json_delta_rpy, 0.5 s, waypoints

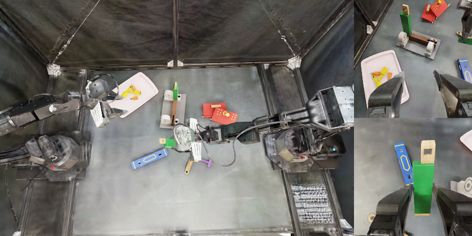R 16 23 100, 2 80 -60, 99 5 10, 30. L 138 201 199, 25 -73 -64, -95 -32 -1, 49. Camera -171 24 869, 35 -2 -94, -4 -100 1

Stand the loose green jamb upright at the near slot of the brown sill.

{"right": {"position": {"x": 38.8, "y": 14.9, "z": 1.7}, "rotation": {"roll": 22.1, "pitch": 4.0, "yaw": -5.1}, "grip": 0.00}, "left": {"position": {"x": -0.1, "y": 0.1, "z": -0.2}, "rotation": {"roll": 0.0, "pitch": 0.0, "yaw": -0.1}, "grip": 0.81}}
